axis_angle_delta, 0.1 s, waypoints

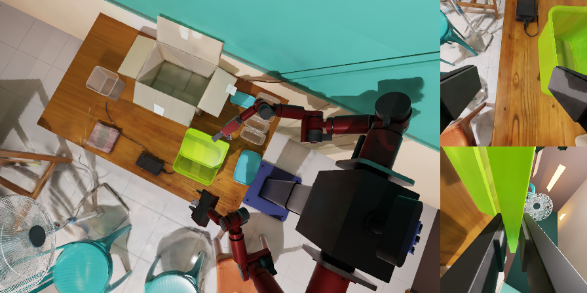R 583 -93 189, 48 81 -34, -2 39 92, 12. L 542 229 152, 57 -2 -82, 1 -100 3, 78. Camera 484 56 1305, 5 -11 -99, -91 -42 0

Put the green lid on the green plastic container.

right position: 0.0 4.2 -0.6; rotation: 0.97 0.24 0.01 2.5; gripper: 0.0
left position: -0.1 0.2 0.0; rotation: 0.90 -0.29 -0.32 0.4
